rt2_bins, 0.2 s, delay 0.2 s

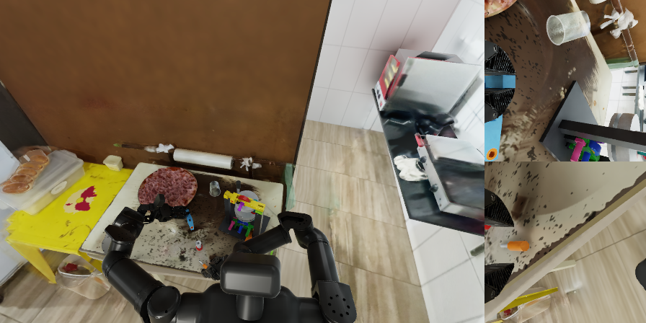R 256 182 52, 31 39 -87, -78 63 0, 42. L 533 338 76, 36 -79 -50, -91 -41 0, 14. Camera -121 26 1207, 68 1 -73, 4 -100 2

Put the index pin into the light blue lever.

0 129 129 124 128 128 128 157 128 128 128 128 128 128 255
